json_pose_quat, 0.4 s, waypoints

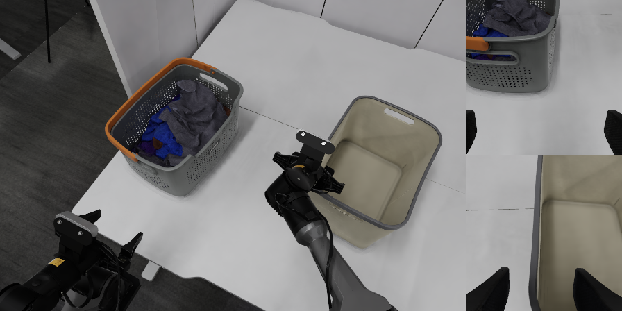R 446 -26 239, 74 -12 -67, -12 -99 6, 50. L 107 299 255, 86 0 -51, -2 -100 -3, 100. Camera 5 -28 942, 46 23 -86, 45 -89 0
{"right": {"position": [0.446, -0.026, 0.239], "rotation": [0.049, 0.912, -0.042, 0.406], "gripper": 0.050}, "left": {"position": [0.107, 0.299, 0.255], "rotation": [0.007, -0.870, 0.016, -0.493], "gripper": 0.100}}

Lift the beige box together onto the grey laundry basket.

{"right": {"position": [0.449, -0.022, 0.241], "rotation": [0.049, 0.908, -0.043, 0.415]}}
